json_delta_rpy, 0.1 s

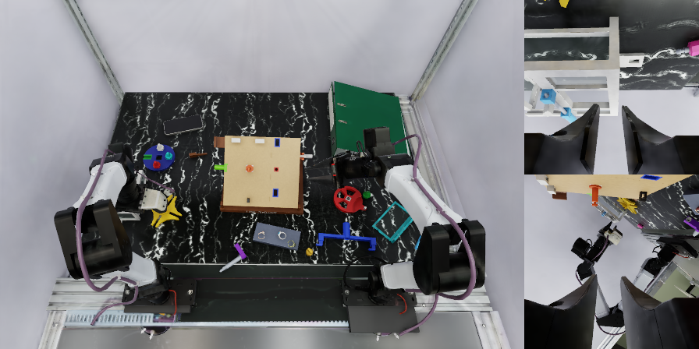R 276 -117 210, 27 79 -56, -77 -18 -62, 24. L 234 448 91, 0 24 -97, -100 1 0, 25. Camera -178 10 968, 51 1 -86, 0 -100 -1

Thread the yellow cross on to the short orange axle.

{"left": {"position": {"x": 0.0, "y": 0.3, "z": 0.0}}}
